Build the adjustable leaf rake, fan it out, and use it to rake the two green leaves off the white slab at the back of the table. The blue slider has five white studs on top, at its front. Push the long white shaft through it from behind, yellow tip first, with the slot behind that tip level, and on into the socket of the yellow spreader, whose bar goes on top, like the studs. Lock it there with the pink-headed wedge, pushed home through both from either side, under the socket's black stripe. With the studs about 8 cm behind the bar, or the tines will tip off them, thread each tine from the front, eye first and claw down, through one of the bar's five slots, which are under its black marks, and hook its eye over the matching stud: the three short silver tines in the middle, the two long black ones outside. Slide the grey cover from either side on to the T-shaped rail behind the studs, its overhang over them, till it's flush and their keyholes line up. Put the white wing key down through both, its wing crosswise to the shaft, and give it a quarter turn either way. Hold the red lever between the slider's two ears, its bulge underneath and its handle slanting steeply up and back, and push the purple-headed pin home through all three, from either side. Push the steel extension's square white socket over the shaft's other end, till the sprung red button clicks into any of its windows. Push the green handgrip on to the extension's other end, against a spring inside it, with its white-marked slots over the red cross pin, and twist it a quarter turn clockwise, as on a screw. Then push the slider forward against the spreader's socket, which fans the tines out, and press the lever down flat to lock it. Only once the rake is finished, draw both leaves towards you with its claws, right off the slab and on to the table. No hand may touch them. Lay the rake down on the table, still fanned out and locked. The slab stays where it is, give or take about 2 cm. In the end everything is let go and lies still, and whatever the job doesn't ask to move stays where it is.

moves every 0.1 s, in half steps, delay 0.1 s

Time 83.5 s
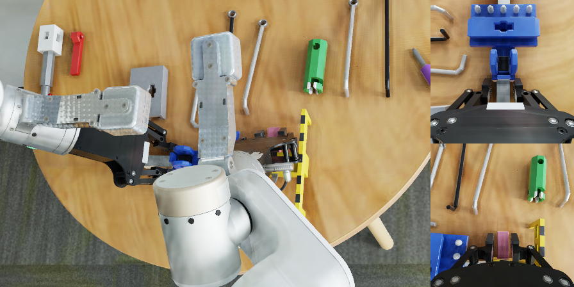C566 R466669310508583555400507504020e511616212 L433674306551586495510500600025e360581248

R501446488 L482466504
R507424493500500498500 L474448503
R530436517499498488500 L479460508
R548468535496494478500 L494484505
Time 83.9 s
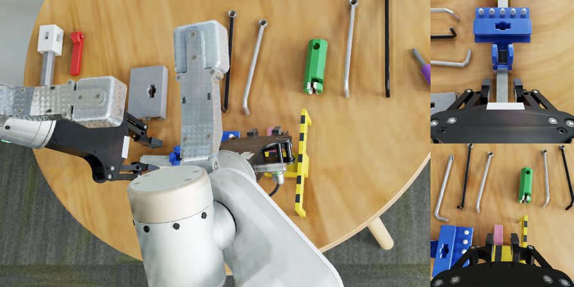C566 R468658309510583555401510503020e512615212 L429667307551586496509500600025e356578248

R552490533494496480500e520466542
R552496533494496480500e524462544
R566498538493496475500
R564500538491496475500
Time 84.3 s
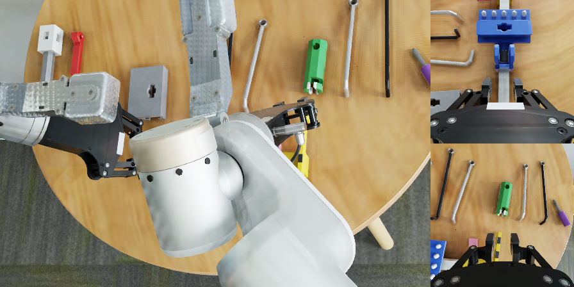C566 R479657316521583551403526498020e514609220 L429666306551586495510500600025e355578248

R560508536490494477500
R560514536490494477500e515450545
R556514533490496479500e515446545
R551516529494498480500
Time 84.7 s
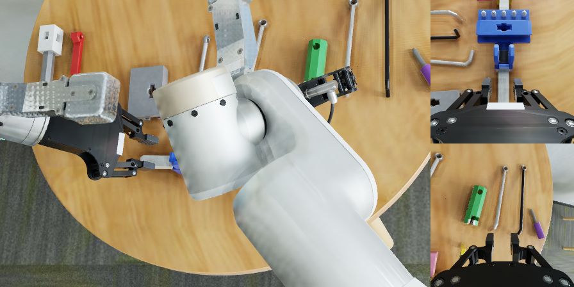C566 R490659322532583546408540492020e515602227 L429666306551586495510500600025e355578248

R536522521495498486500
R523526512495498492500
R517520508495498494500e502474518
R513516507497498494500e502474518
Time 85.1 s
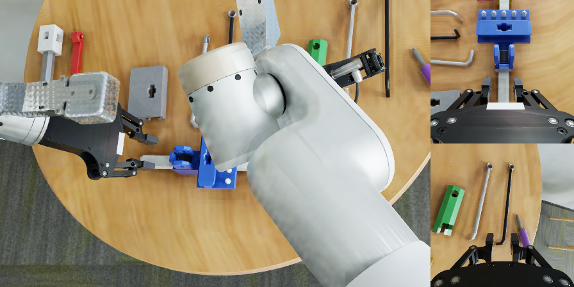C566 R495664325536583543411544490020e515596231 L429666306551586495510500600025e355578248

R517508510499498492500
R515510507
R511510505498500496500
R509512505
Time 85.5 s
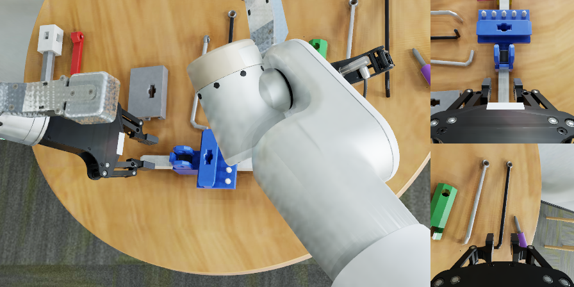C566 R498665326539581543413548489020e515593234 L429666306551586495510500600025e355578248

R507512505498498496500e495480515
R504508504e499482512
R505496506
R500498500
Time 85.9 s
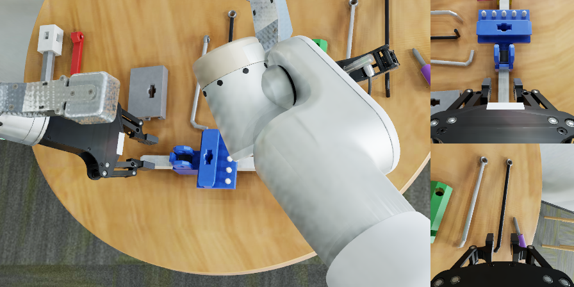C566 R499667327540581543414549488020e515591235 L429666306551586495509500600025e355578248

hold
hold
hold
hold
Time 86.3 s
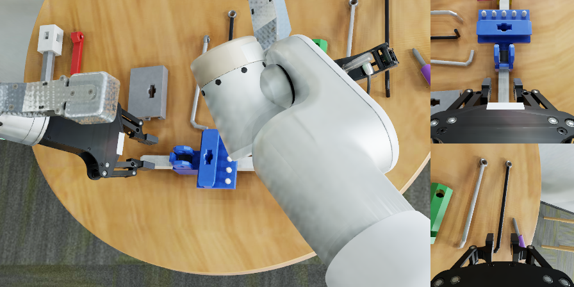C566 R499667327540581543414549488020e514591235 L429666306551586495509500600025e355578248

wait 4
R505512506
R507522509
R509522509
R503512508
R503510508
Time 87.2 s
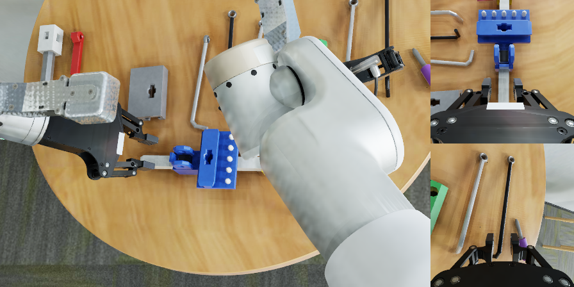C566 R501671328540581542414549488020e513591236 L429666306551586495509500600025e355578248

R503510510
R505510510e489486511
R503508508e489484511
R505502510500500498494
